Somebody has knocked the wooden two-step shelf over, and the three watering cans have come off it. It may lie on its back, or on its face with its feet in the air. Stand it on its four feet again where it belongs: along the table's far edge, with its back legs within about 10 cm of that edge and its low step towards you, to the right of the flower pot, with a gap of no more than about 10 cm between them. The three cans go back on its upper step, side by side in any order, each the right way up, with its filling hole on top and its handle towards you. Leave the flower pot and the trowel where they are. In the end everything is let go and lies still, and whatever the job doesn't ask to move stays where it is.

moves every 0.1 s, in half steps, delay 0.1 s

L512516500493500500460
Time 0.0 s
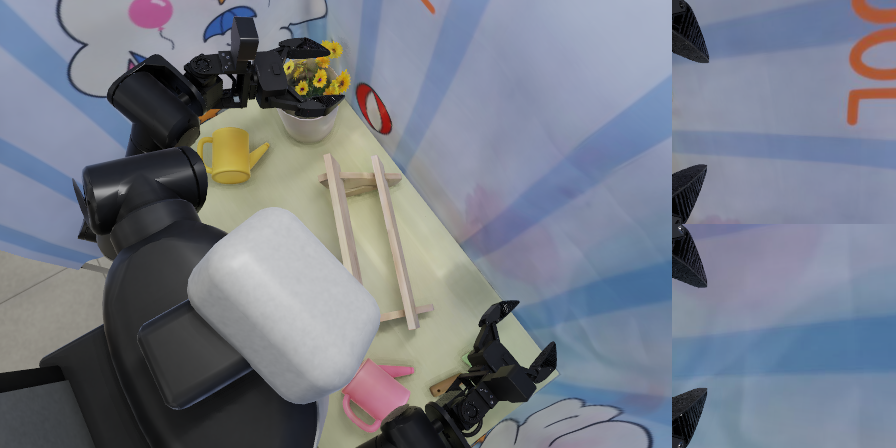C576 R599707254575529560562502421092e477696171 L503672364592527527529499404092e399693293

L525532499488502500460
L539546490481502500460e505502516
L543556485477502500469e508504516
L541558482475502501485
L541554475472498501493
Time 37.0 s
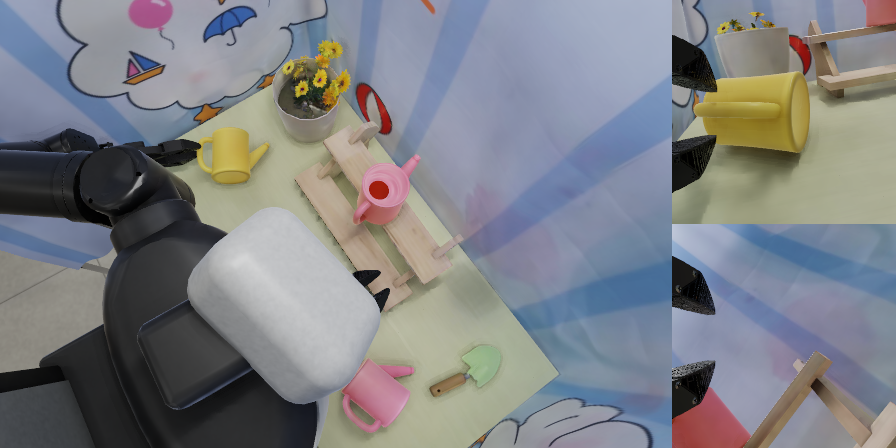C576 R523707271578467553472558577045e480692159 L414743357587537534462593497041e361641301

L514502503
L514504503
L515504505
L512502504
L508500502501500497460
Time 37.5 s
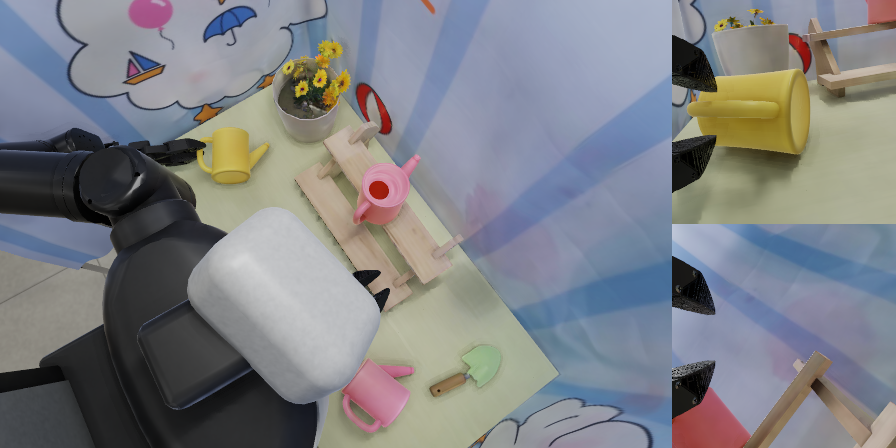C576 R523707271578467553472558577045e480692159 L416743358587536534463593497037e362642302

L506500501501500497460
L503502501500500500467
L500502500500500500486
L500502500500500500486
L500502500500500500486
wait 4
L500486500
L500472500
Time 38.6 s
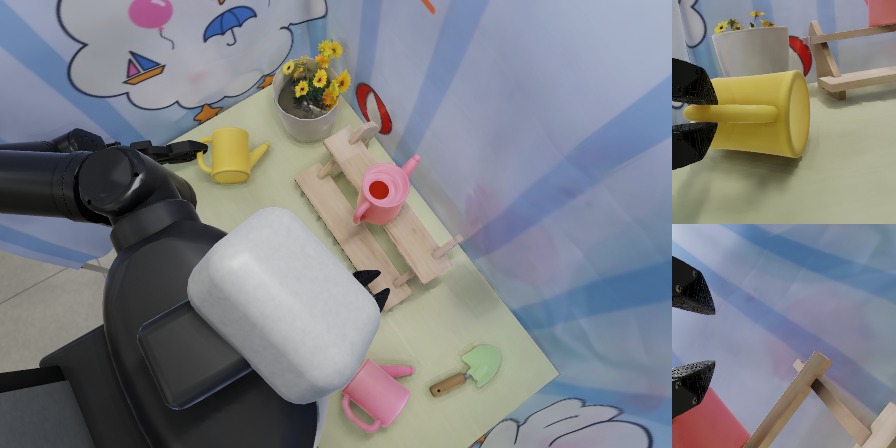C576 R523707271578467553472558577045e480692159 L417743358587536534463593497014e361641301

L509440492506504499490
L520418483512506500490
L537422465522510498490
L552432451531516497490
L558444453530514495490
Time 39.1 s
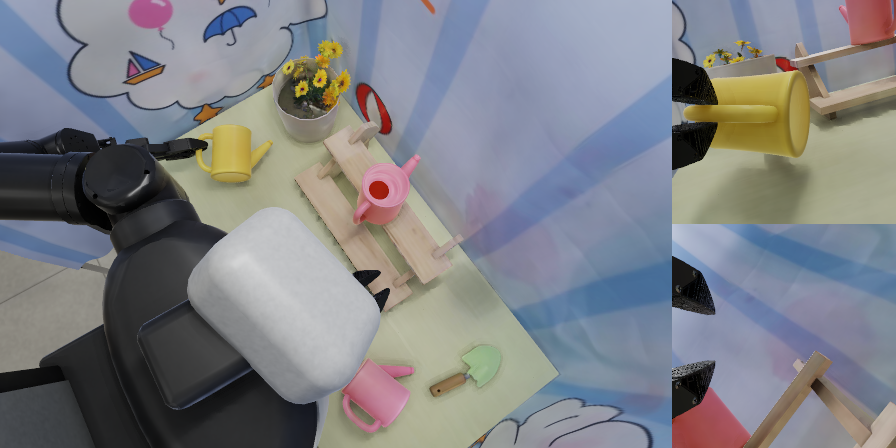C576 R523707271578467553472558577045e480692159 L424728351590531531463592514014e359632294

L555450459530510495490
L539466471521506496490
L541466472521506496490
L551458473531508497490
L561452474535506495490
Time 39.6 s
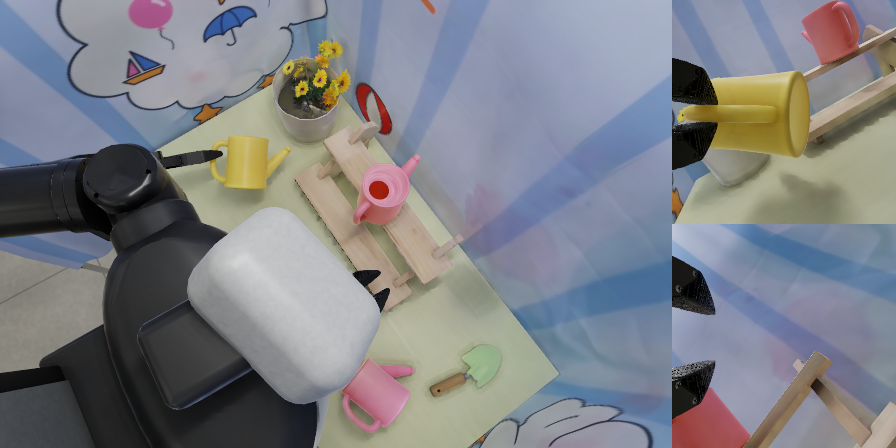C576 R523707271578467553472558577045e480692159 L436719343593522530467585540014e360631283

L561452481536504494490e504508472
L561452488536502494490e503510482
L559456489535502495490
L558456495536500497490
L557458498536498497490
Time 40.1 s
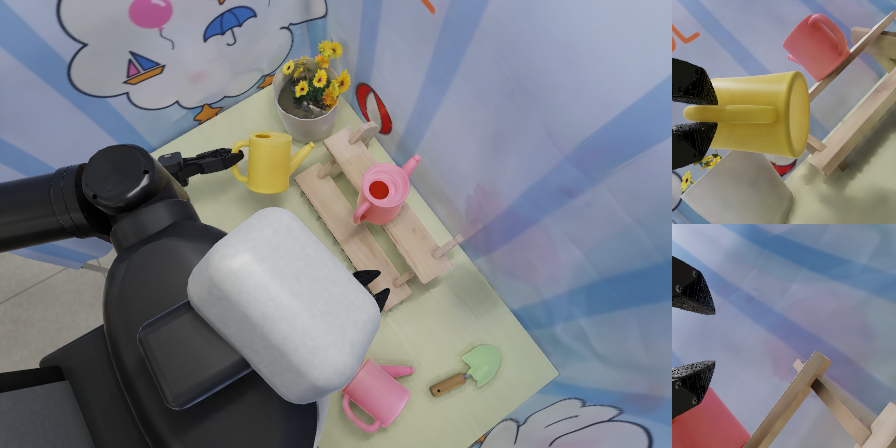C576 R523707271578467553472558577045e480692159 L450709340594511533469567567014e361635276

L556458499536496494490e504528500
L556458499536496494490e502530511
L556466489536498497490
L554464492536496497490
L552466496536494494490e514550501
